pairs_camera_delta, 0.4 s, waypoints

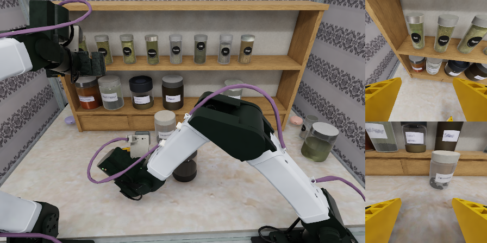R -120 96 698, 3 -38 93, 100 -1 -4, 93. L -295 -157 612, -13 -12 98, 99 -9 12, 92. Camera 530, 0 -82 -57

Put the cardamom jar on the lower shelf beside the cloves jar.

R: position x=+7 y=-7 z=+10 rotation rx=-1.0 ry=+2.7 rz=+2.7 grip=+1 | L: position x=-1 y=+8 z=+1 rotation rx=-1.4 ry=+0.1 rz=+0.8 grip=+1
